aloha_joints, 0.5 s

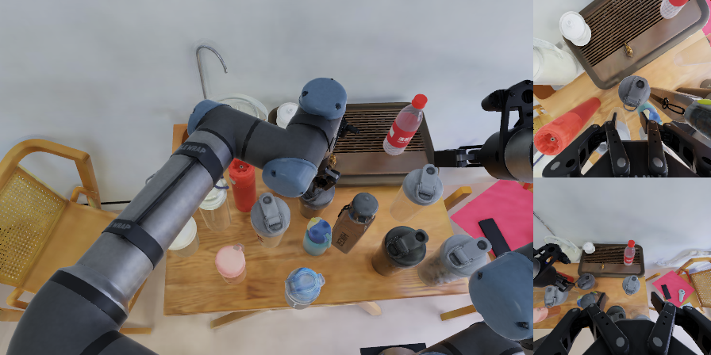R joints -72 -52 -112 -77 80 16, 371 -365 417, 49 -1 -87, 0 -100 1, 88. L joints -120 -103 -90 -77 90 4, 435 -106 217, 0 0 -100, -56 -83 0, 49. Camera 63 13 997, 45 -3 -89, -7 -100 0
[-2.093, -1.803, -1.568, -1.342, 1.573, 0.066, 0.56, -1.251, -0.914, -1.959, -1.352, 1.404, 0.271, 1.00]

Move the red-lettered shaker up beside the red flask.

[-2.012, -1.594, -1.766, -1.352, 1.572, -0.592, 0.56, -1.251, -0.914, -1.959, -1.352, 1.404, 0.271, 1.00]
